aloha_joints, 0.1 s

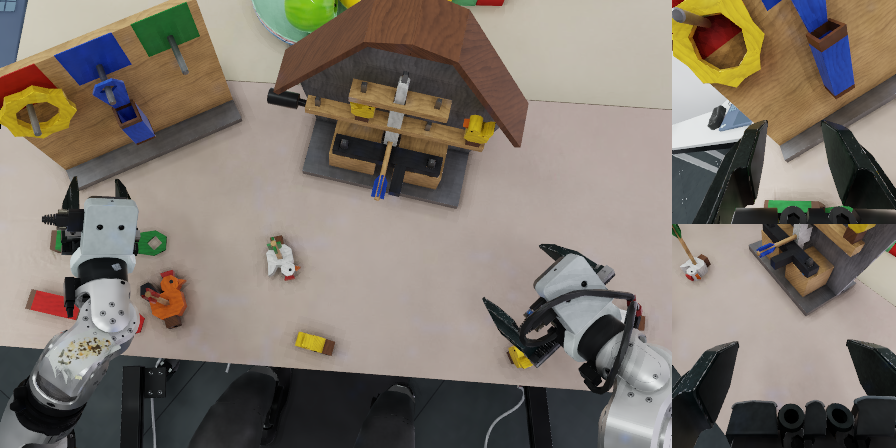R joints 3 -64 -36 -21 33 43 62, 261 -237 142, 59 54 -60, 72 -69 8, 82. L joints -19 45 1 -42 -44 69 42, 332 235 129, 92 30 -26, 15 -87 -47, 41. Camera 141 -49 820, 24 2 -97, 7 -100 0
[-0.326, 0.786, 0.018, -0.726, -0.765, 1.198, 0.735, 0.50, 0.045, -1.123, -0.622, -0.361, 0.580, 0.757, 1.085, 1.00]

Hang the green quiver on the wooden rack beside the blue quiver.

[-0.279, 0.975, 0.052, -0.714, -0.814, 1.232, 0.555, 0.52, 0.045, -1.123, -0.622, -0.361, 0.580, 0.757, 1.085, 1.00]
